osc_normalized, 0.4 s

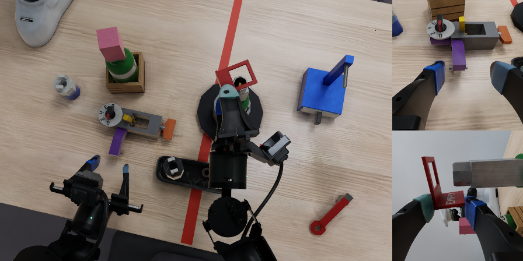R 309 0 211, 94 33 -2, -4 5 -100, 35. L 182 185 64, 89 -4 -44, -4 -100 1, 46. Camera 128 11 821, 19 4 -98, 19 -98 0

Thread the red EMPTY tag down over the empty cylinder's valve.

[0.004, -0.005, -0.029, 0.008, -0.002, -0.009, 0.39, 0.000, 0.000, 0.000, 0.000, 0.000, 0.000, 0.01]
